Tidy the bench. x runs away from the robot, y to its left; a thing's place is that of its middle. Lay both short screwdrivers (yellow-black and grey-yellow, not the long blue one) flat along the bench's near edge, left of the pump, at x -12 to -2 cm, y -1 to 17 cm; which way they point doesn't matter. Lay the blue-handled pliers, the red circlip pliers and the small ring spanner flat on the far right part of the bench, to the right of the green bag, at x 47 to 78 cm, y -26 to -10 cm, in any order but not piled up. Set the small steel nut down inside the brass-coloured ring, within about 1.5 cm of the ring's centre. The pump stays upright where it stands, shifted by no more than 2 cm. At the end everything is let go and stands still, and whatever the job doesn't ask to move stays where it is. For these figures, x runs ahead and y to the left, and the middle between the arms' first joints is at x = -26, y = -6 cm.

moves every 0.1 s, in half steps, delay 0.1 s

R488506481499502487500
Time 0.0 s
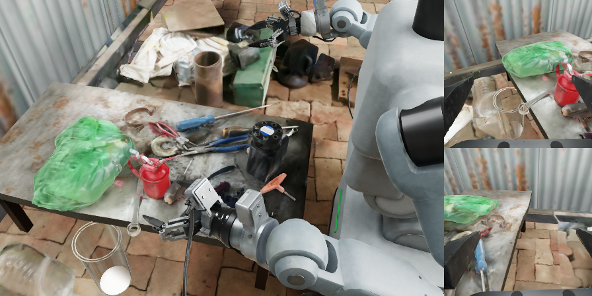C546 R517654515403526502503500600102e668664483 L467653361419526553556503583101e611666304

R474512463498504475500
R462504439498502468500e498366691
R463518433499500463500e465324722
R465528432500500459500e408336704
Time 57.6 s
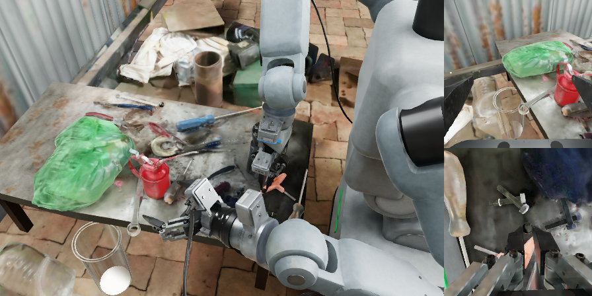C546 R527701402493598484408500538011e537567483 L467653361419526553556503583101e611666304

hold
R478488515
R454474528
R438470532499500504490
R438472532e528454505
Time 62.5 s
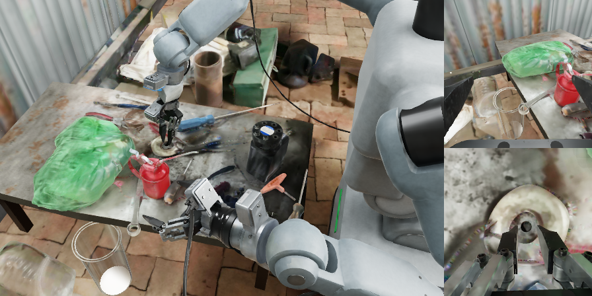C546 R456711456487597480416500554022e535584494 L467653361419526553556503583101e611666304

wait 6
R500484500
R500466500
R498442500
R498430500
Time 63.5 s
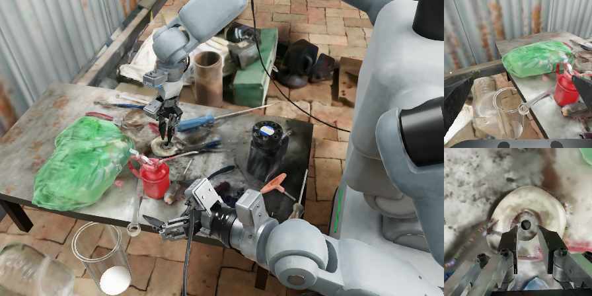C546 R456709456487597480416500554022e535582494 L467653361419526553556503583101e611666304

R515448473492492506500
R532472446483486512500
R539492450484486508500
R540492448484486508508
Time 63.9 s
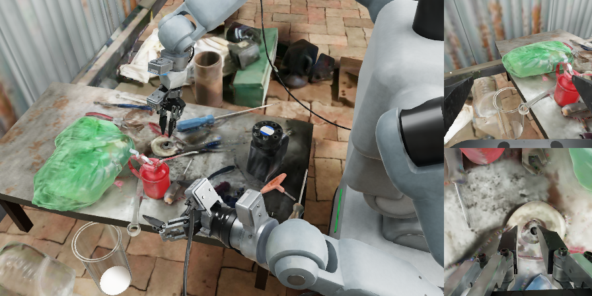C546 R459699450484595472413499549022e540575499 L467653361419526553556503583101e611666304

R535486441483484512508
R535490449485486509506
R533494449486488507507e518518533
R529494450485488509505e518522535
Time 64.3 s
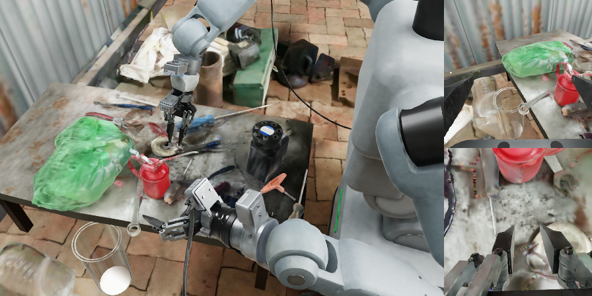C546 R465697441481590462409499542030e544575504 L467653361419526553556503583101e611666304

R531498448484488508500
R526500461488490505500
R517508473493494502500
R508512477
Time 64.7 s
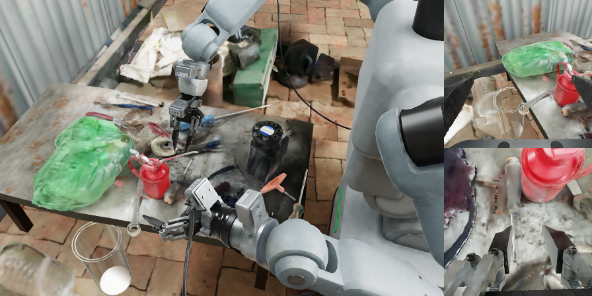C546 R470696433479585451406497534034e546578509 L467653361419526553556503583101e611666304

R508514477498498501500
R508512477
R506510483498498501500
R506508483
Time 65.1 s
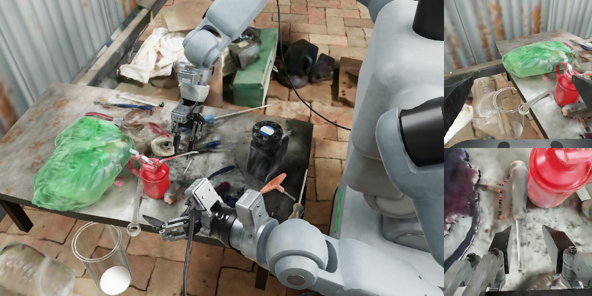C546 R471698430479584450406497534034e545580509 L467653361419526553556503583101e611666304

R506510485498498501500
R506510483
R505508487498498501500
R502502490
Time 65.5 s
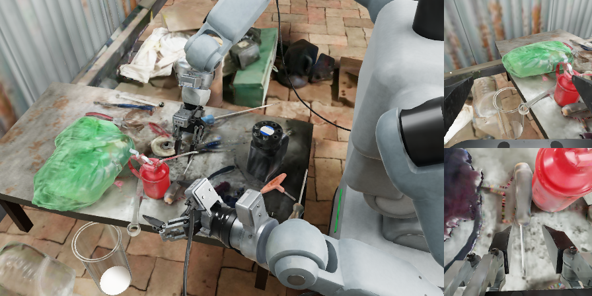C546 R472700427479583448406496533034e545582509 L467653361419526553556503583101e611666304

R501500496
hold
hold
R495522480
R487546462
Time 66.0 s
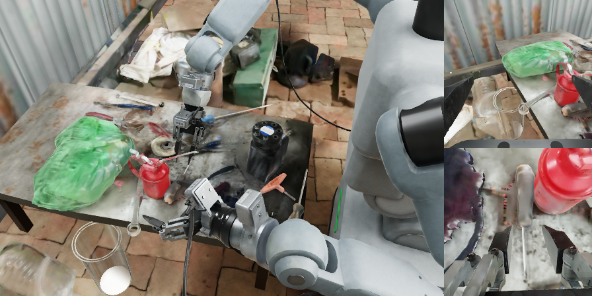C546 R472701426479583448405496532034e545582508 L467653361419526553556503583101e611666304

R493538469
R494524484
R488520489
R492526482e489536495
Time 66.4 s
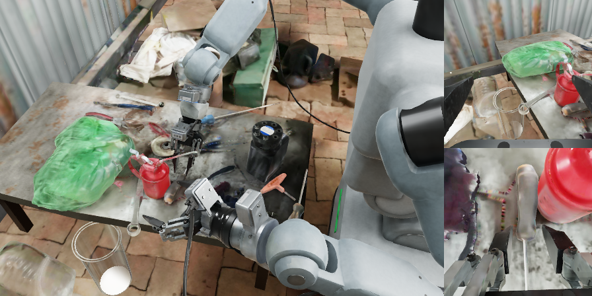C546 R470707421479583448405496532034e540587505 L467653361419526553556503583101e611666304

R492524482e492538498
R494514490500500500466
R496504499500500500466
R498500500500500500476
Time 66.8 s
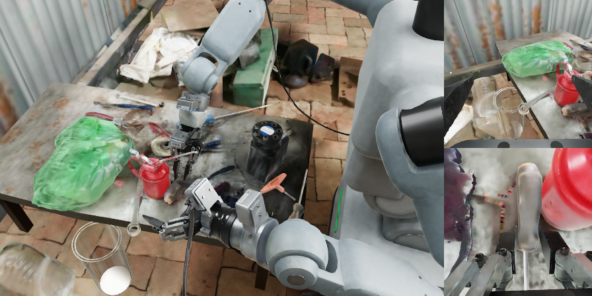C546 R469712418479583448405496532025e539593504 L467653361419526553556503583101e611666304

R498500500500500500477
R498500500500500500477
R502494499
R507488498
R523454498
R538422497
R542412496e541452541
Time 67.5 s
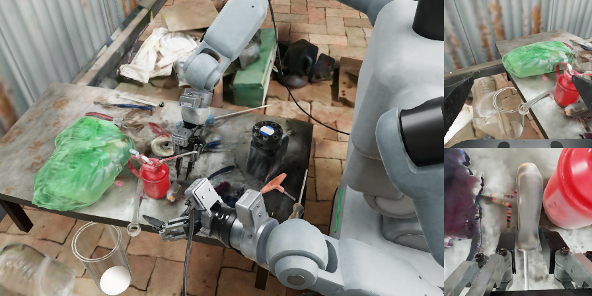C546 R472707419479583448405496532024e541590506 L467653361419526553556503583101e611666304

R543422492e540462537
R526456494
R510482494
hold
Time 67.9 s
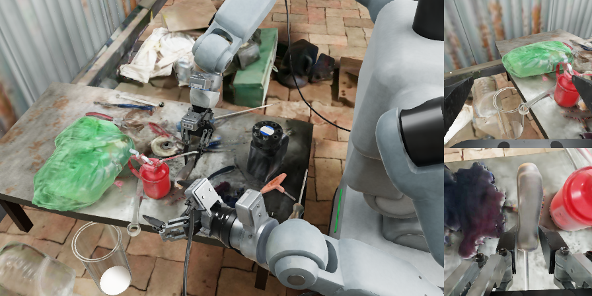C546 R478695418479583448405496532024e547583511 L467653361419526553556503583101e611666304

hold
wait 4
R526496486500504498490
R553492470499506498490
R563488460497504497490
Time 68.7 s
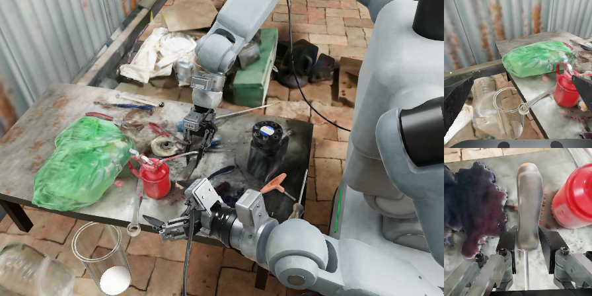C546 R481694417478583449406496535024e548582512 L467653361419526553556503583101e611666304

R563488460497504495490
R564488458499504496490
R569488455499504498490
R551490467
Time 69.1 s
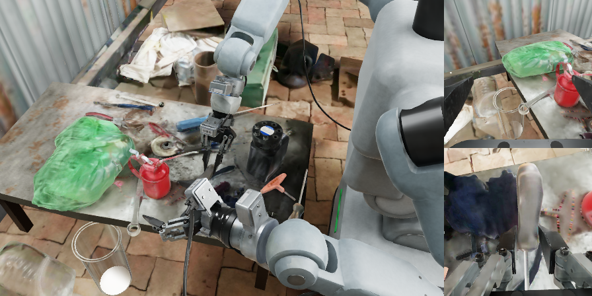C546 R493693410478583449408499539024e549581514 L467653361419526553556503583101e611666304

R551492467499502498490e497482489
R553492462499506498490e492482484
R567494453499504498490
R549498467
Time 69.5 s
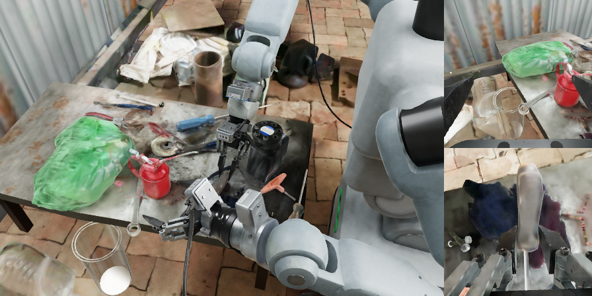C546 R503691403476583449410501543024e549579512 L467653361419526553556503583101e611666304

R548498463497500497490
R552500455497504495490e480498474
R565500444497504495490e473500467
R547500462
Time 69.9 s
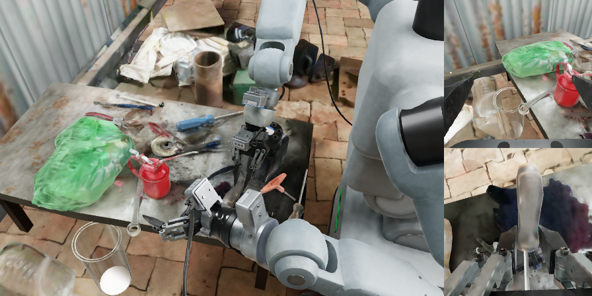C546 R511691397477583449411503546024e547580510 L467653361419526553556503583101e611666304

R543502459499502498490
R547506450
R561508439497502497490
R543504459e478540482
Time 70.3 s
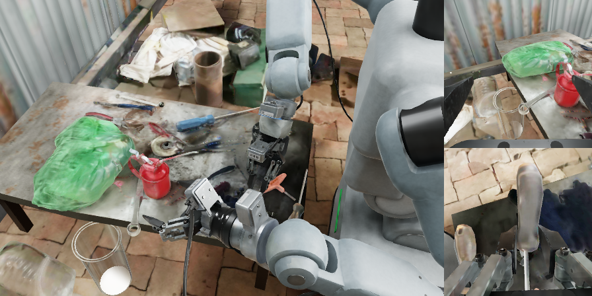C546 R521692388476583450413504549024e541583504 L467653361419526553556503583101e611666304

R538520464499500498490e477558484
R535538459499504498490
R542544455
R525544473
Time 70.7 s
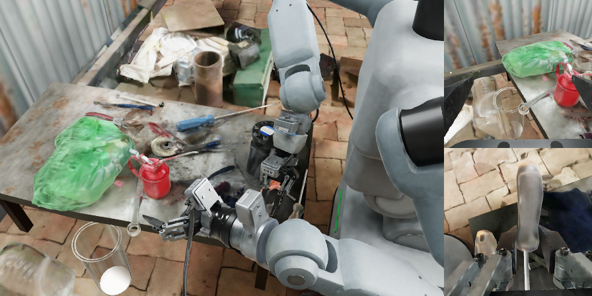C546 R528697380476583449414506551024e536592499 L467653361419526553556503583101e611666304

R509544490e497570503
R500540498e503570513
R503532495
R499522496
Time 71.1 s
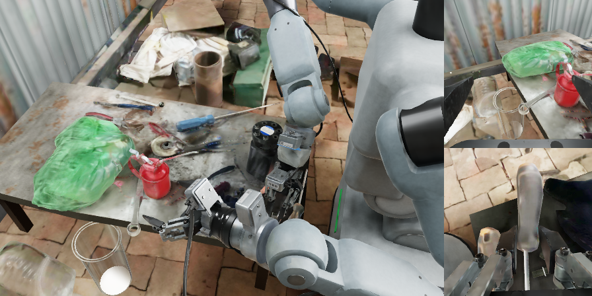C546 R531705378476583449414506551024e534603497 L467653361419526553556503583101e611666304

R499520498
R501516496
R501516496
R501516496e501522502
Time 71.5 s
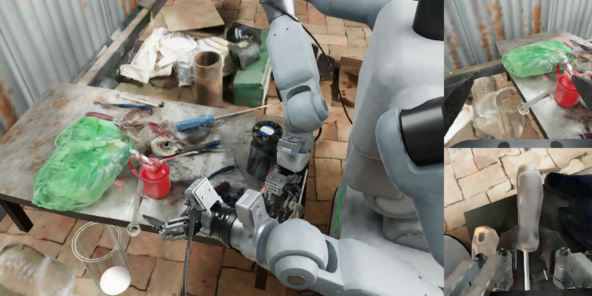C546 R531708378476583450414506551024e534606497 L467653361419526553556503583101e611666304

R501516496e501524502
R500512498
R497506497498502500514
R499502498498500500509
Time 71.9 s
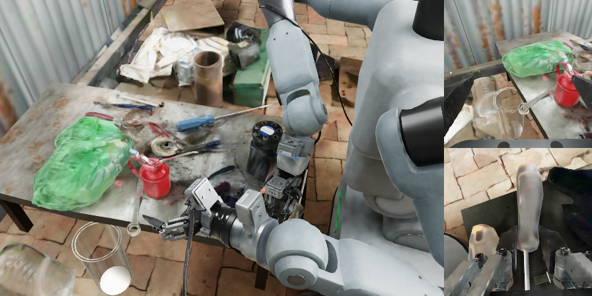C546 R531711378476583449414506551025e534609497 L467653361419526553556503583101e611666304

R500502498500500500507
R498502500
hold
hold
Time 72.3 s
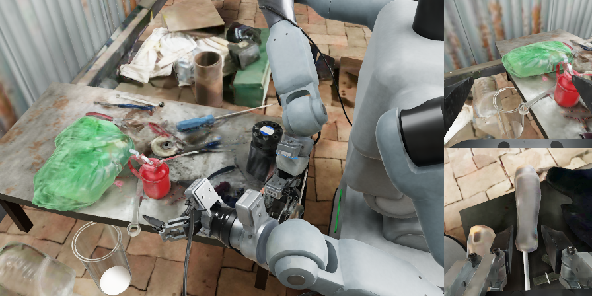C546 R530711378476583449414506551033e534609497 L467653361419526553556503583101e611666304

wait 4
R500464500
R500428500
R495398497499500504518
R498392500499500504518
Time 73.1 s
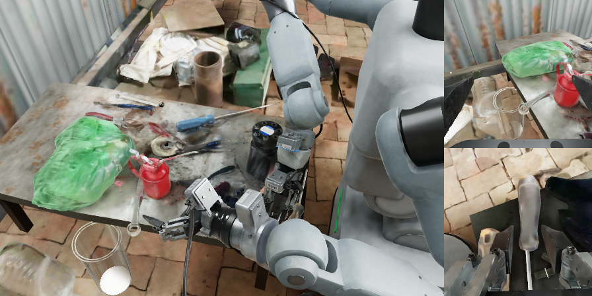C546 R531705378477583450414507551033e534606498 L467653361419526553556503583101e611666304

R499398498497498503529
R496408499500498502520
R498448500500500502513
R494478499
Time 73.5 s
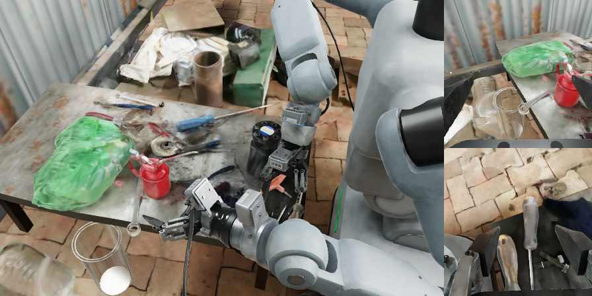C546 R531685377477583449414507551064e537594501 L467653361419526553556503583101e611666304

hold
hold
hold
R479502526498508500500
R459504548494514499500
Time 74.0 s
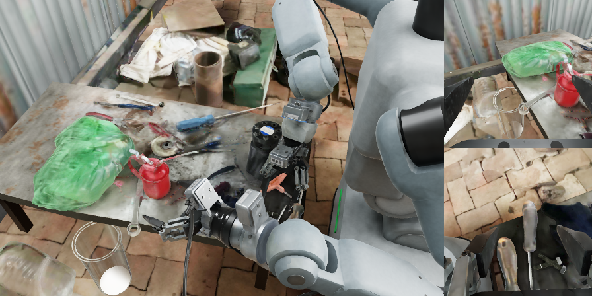C546 R531684377476583449414507551066e537593501 L467653361419526553556503583101e611666304

R457504547494516499500
R460506546494516499495e532488539
R457504549494516499495e534484539
R446506561496518499500
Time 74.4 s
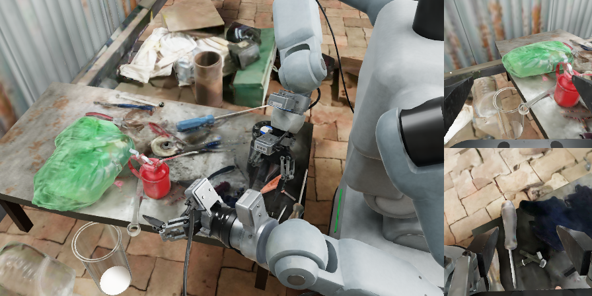C546 R522684387471580448421511560064e544593511 L467653361419526553556503583101e611666304

R464502536496512499500
R467504535496512499500
R460504544494516499500
R446506559494520499500
